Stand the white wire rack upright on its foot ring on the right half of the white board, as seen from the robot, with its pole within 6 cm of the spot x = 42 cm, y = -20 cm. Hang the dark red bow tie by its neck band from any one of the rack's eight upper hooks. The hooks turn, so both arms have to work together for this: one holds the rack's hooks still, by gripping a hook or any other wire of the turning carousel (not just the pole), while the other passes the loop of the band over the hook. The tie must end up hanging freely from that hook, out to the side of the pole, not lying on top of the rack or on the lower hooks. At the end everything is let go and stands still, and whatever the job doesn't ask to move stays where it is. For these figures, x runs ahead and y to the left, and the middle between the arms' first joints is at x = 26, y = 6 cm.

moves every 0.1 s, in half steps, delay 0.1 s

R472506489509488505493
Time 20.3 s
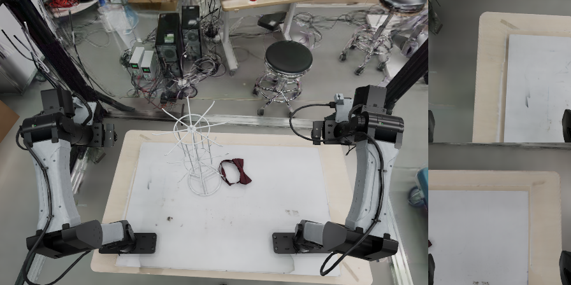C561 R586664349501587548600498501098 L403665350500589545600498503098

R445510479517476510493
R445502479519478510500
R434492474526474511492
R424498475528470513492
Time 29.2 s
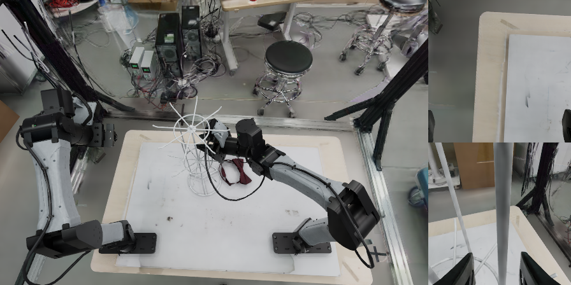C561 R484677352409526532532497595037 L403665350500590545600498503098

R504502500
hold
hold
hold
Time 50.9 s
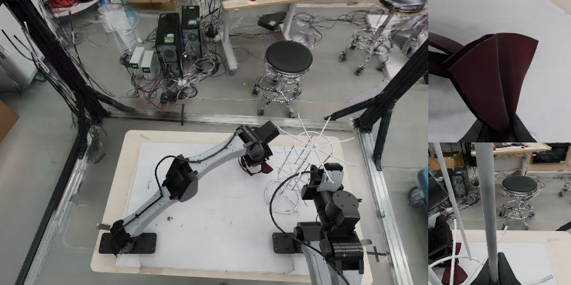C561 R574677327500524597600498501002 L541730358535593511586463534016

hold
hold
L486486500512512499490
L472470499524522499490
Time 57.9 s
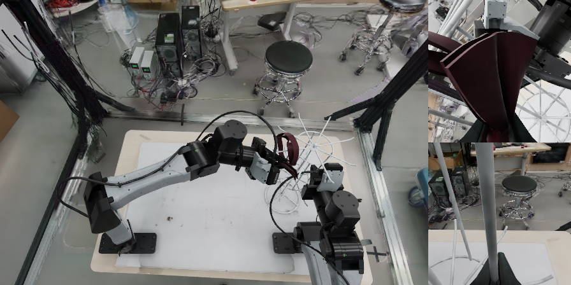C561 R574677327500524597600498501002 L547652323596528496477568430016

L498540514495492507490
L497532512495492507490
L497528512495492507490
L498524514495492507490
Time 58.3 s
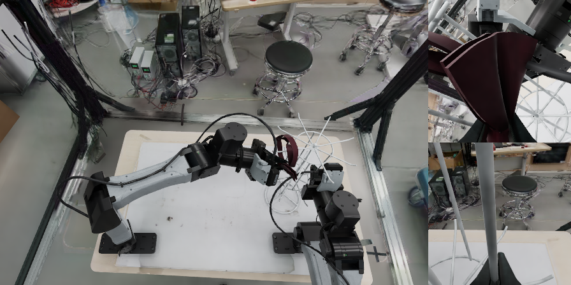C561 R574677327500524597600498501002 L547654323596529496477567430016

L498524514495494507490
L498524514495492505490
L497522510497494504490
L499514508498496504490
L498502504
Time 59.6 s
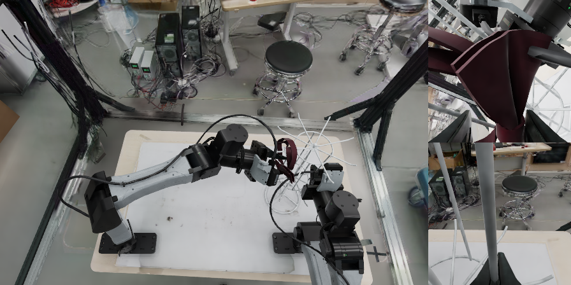C561 R574677327500524597600498501002 L547658324595532498477565428042

L500496500
L476490501
L454482500
R500500500502500500534 L425480495
R500500500502500500534 L408470487
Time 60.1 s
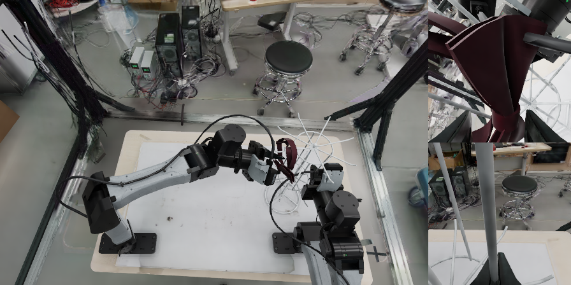C561 R574679328500527596600498501015 L542659325594533500478564427042

R500488498504500500520 L425472481503506496500
R501468478506500499500 L427482477504506498500
R501466460500500500500 L420498475502506500500
R501458458502500500500 L425500479502506500500
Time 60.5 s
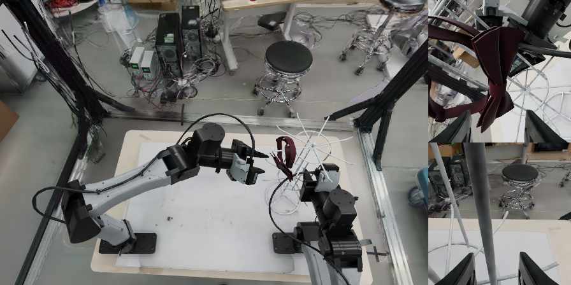C561 R574683325500535594600497501035 L530656323595532500479564426042

R500448454506500499500 L423490477504506498500
R500454448504498500500 L418492474504508498500
R498454454506498499500 L426498475504508500500
R512452464512510499500 L453494480504508498500
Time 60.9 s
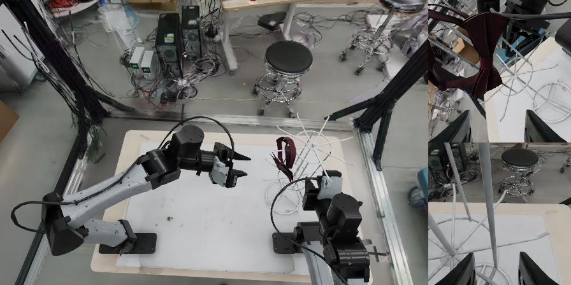C561 R574682318499541591600497502035 L517655322595531501480564426042

R524456469512520499500 L478498485504508500500
R533462474512526499500 L489506489502506502500
R534460480514528498500 L491506491502506502500
R538464483516532498500 L491504491502506500500
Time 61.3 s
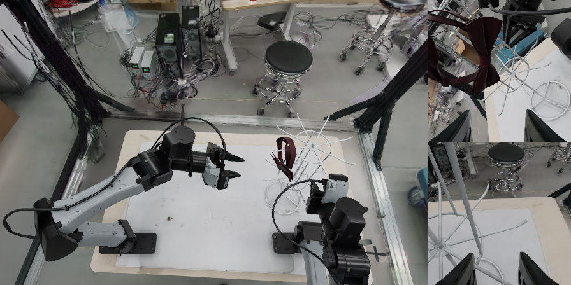C561 R578681316510542590600497491035 L516654321595530500479564426042

R538464481516532498500 L491504491502506500500
R528464482514526498500 L493502493
R518464486514518496500 L495498495
R514464486514514496500 L496498497
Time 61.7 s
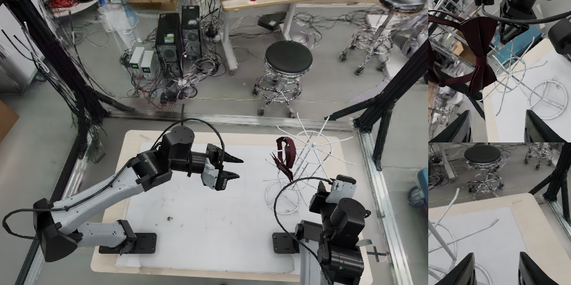C561 R584681314525542587596497474035 L515655320595531498478565427042

R511464489514510496500
R513464488514512496500
R517466488514516496500
R521466487514520496500
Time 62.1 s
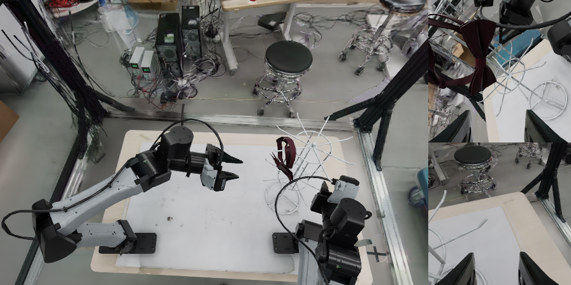C561 R586681314531542585594497467035 L515654319595530497477565428042

R513466490514514496500
R501466494514504496500
R496466497513498494500
R496466497513498494500
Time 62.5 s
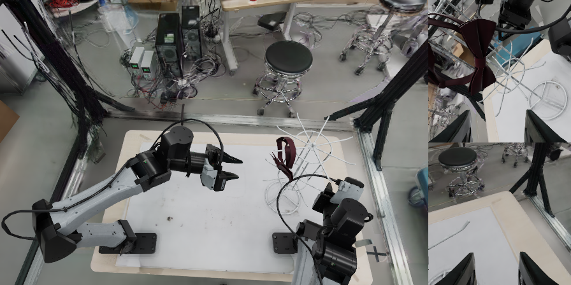C561 R589681312538542582591497460035 L515655319595530497477565428042

R496466497513498494500
R494466497513498494500
R493470495512498497500
R494476497510498497500
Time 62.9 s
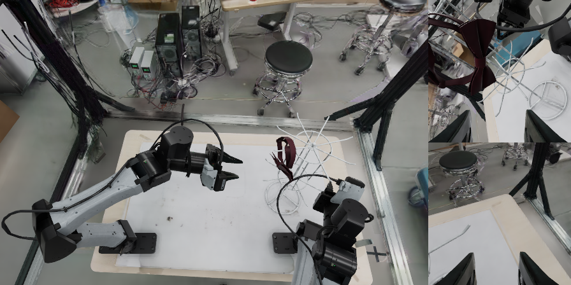C561 R589679312538539584592497460035 L515655319595530497477565428042

R498486498
R498494500
hold
hold
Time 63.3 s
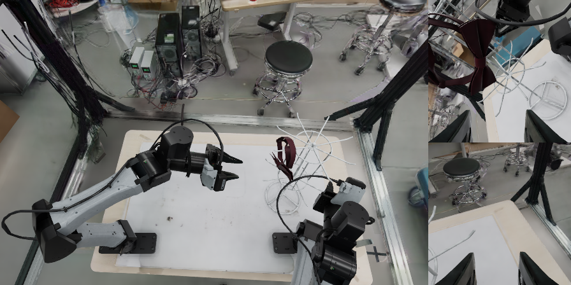C561 R588677312538536585592497461035 L515655319595530497477565428042

hold
hold
hold
hold
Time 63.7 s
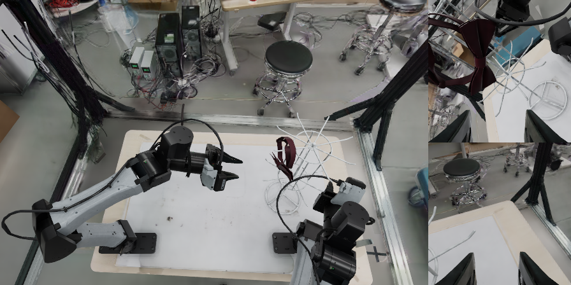C561 R588677312538536585592497461035 L515655319595530497477565428042

hold
hold
hold
hold
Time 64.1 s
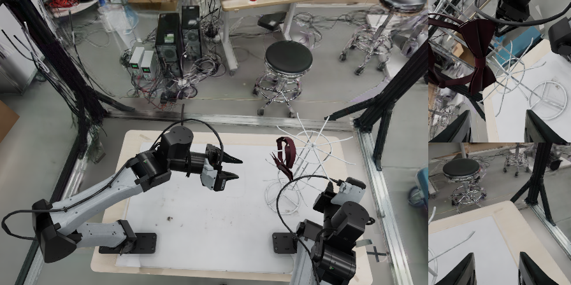C561 R588677312538536585592497460035 L515655319595530497477565428042

hold
hold
hold
hold
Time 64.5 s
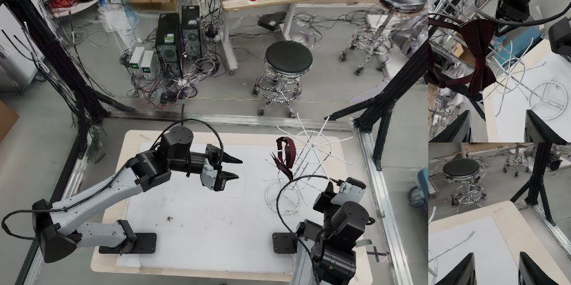C561 R588677312538536585592497460035 L515655319595530497477565428042

hold
hold
hold
hold
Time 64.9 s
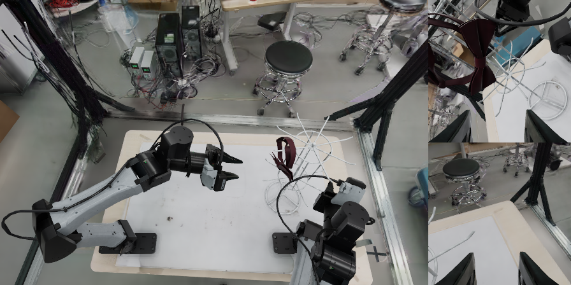C561 R588677312538536585592497460035 L515655319595530497477565428042

done
